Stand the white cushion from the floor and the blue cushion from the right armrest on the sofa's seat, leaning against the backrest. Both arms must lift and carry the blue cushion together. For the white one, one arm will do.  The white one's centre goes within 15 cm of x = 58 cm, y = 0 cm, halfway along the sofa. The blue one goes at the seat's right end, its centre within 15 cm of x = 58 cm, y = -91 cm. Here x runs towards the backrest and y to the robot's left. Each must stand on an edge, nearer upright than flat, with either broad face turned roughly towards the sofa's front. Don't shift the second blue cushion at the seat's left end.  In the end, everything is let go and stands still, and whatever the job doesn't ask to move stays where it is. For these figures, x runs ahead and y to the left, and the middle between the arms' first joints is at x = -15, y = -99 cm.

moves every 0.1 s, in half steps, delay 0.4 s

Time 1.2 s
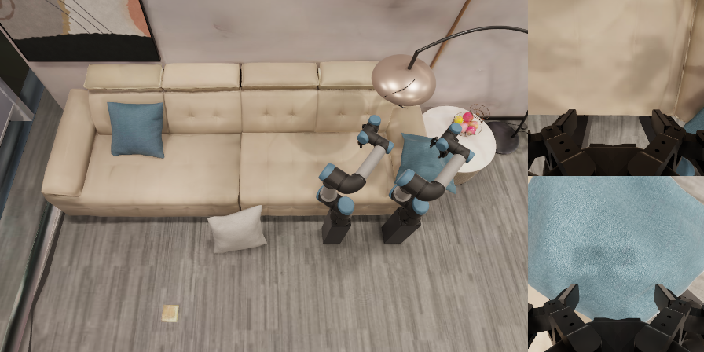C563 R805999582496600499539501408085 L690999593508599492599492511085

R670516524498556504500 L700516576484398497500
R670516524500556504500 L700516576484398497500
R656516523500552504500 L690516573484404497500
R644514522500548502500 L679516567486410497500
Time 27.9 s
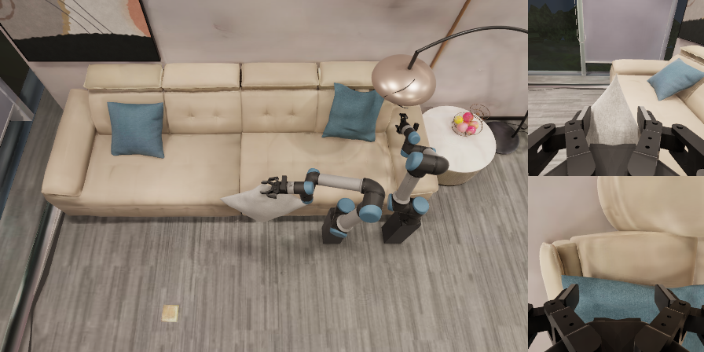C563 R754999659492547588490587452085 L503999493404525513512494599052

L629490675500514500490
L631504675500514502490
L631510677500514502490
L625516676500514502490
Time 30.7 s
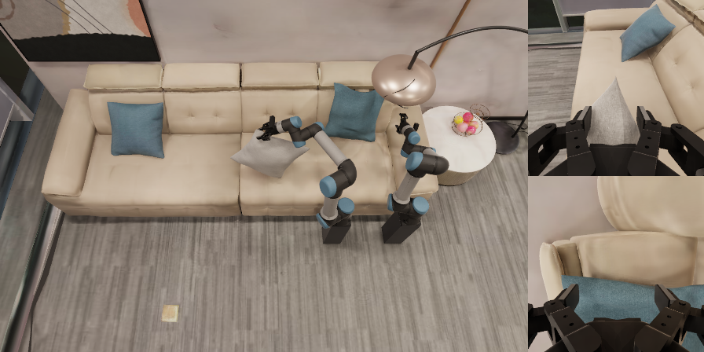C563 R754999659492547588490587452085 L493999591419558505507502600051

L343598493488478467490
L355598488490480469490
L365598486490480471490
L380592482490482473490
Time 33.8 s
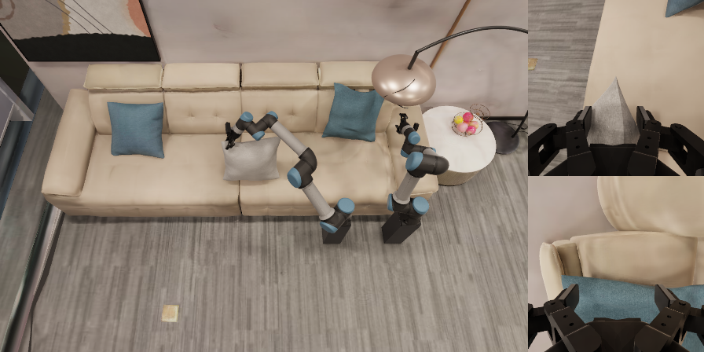C563 R754999659492547588490587452085 L440999589448583478486517598050

hold
hold
hold
hold
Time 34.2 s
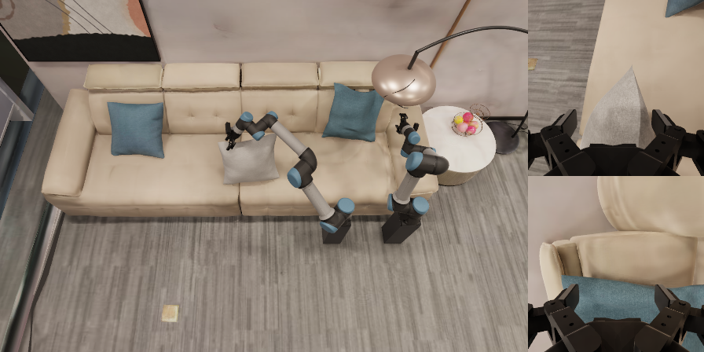C563 R754999659492547588490587452085 L440999589448583478486517598085

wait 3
L510502505
L521504513
L542508523498500498500
L559508534
L576510547496502500500
L586512560
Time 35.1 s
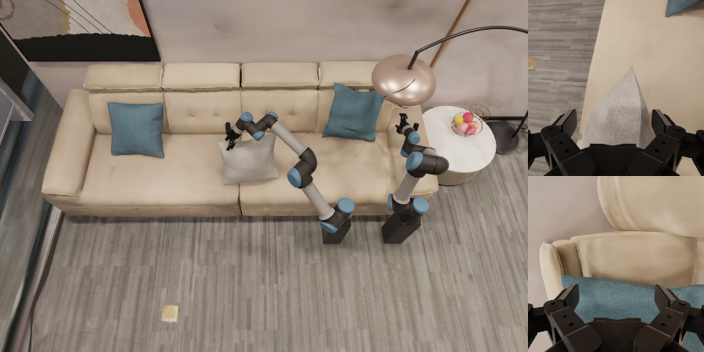C563 R754999659492547588490587452085 L440999589448583478486517598085

L589514570
L588516578496502500500
L584516582
L578516587
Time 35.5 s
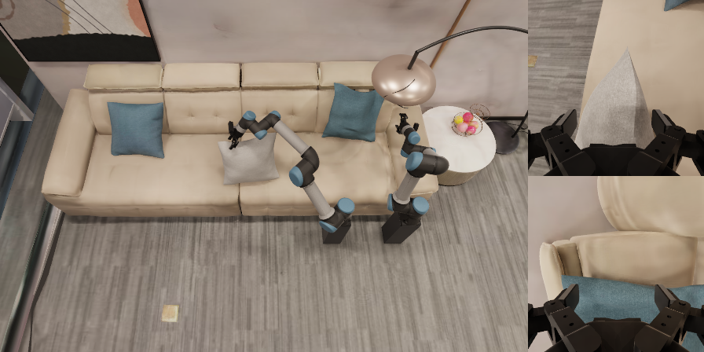C563 R754999659492547588490587452085 L446999593449583477486518597085

L577514589498502500500
L577512589498504500500
L581468568
L588426550
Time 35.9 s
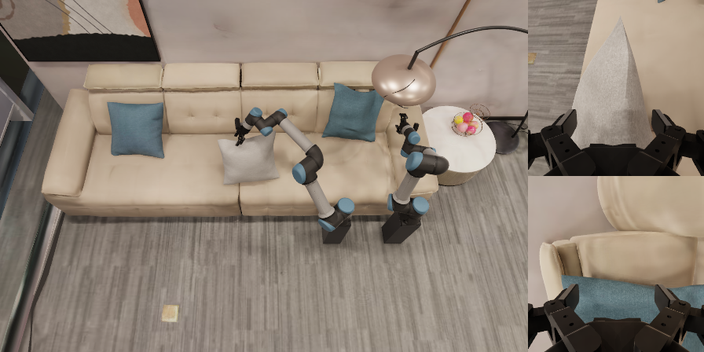C563 R754999659492547588490587452085 L455999601449583477487519597085

L590406498502516502500
L593398451506530504500
L585428404512548505500
L577460370517562507500
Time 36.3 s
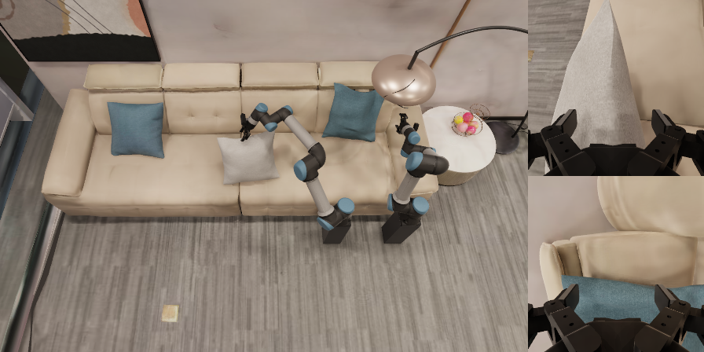C563 R754999659492547588490587452085 L465999612449582476488520597085

L568494351519572509500
L563516337521576509500
L555542338521578511500
L549560338521580511500
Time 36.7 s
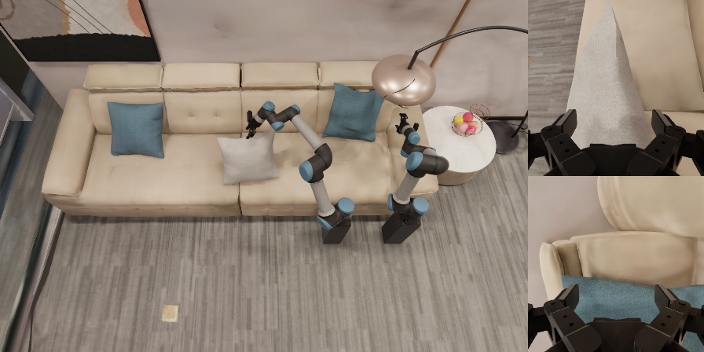C563 R754999659492547588490587452085 L476999609446583484498518598085

L541586347521580511500
L534604353521580511500
L526628364521580511500
L521644370521580511500
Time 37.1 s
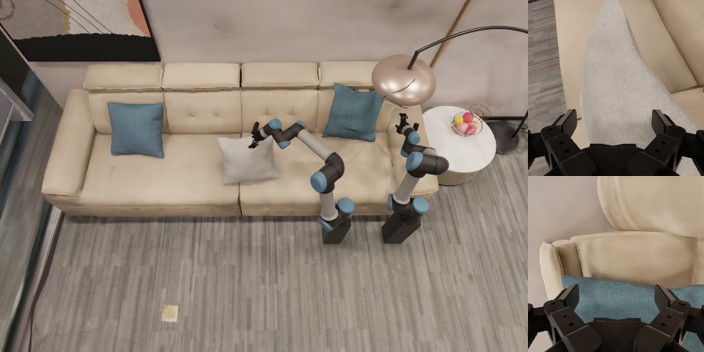C563 R754999659492547588490587452085 L483999591443582508528510596085

L517658374523580510500
L513668379523580510500
L512674381523580510500
L512678381523580510500
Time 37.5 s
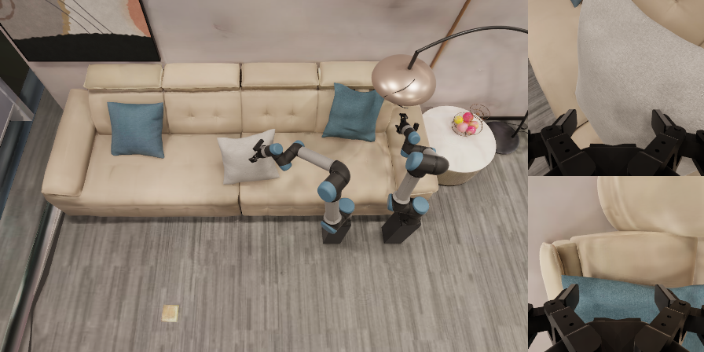C563 R754999659492547588490587452085 L486999574447578533557504582085

L510682389521576509500
L511686395521572509500
L509684425517558507500
L507680453514544505500
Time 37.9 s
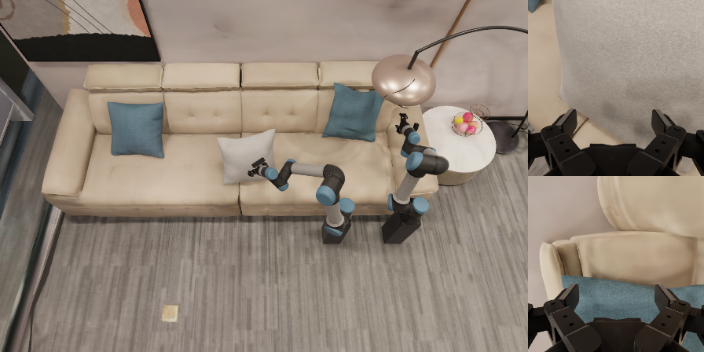C563 R754999659492547588490587452085 L488999561458573553579500562085

L503660484508528505500
L502642506506516504500
L501612516502508502500
L499590518
